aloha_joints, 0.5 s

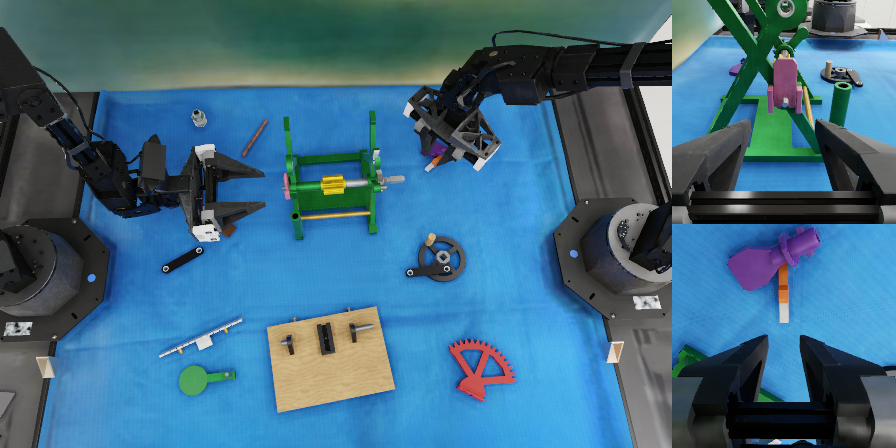R joints -35 6 31 5 51 96, 187 -184 67, -3 6 -100, -70 -71 -2, 23. L joints 38 28 65 35 -93 0, 120 121 88, 5 -100 0, -100 -5 1, 48. Camera -207 3 771, 36 -1 -93, -3 -100 0
[0.665, 0.488, 1.134, 0.613, -1.621, 0.008, 0.72, -0.613, 0.110, 0.537, 0.092, 0.898, 1.682, 0.34]

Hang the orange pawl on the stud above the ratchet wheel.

[0.665, 0.488, 1.134, 0.613, -1.621, 0.008, 0.72, -0.661, 0.162, 0.581, 0.180, 0.799, 1.564, 0.35]
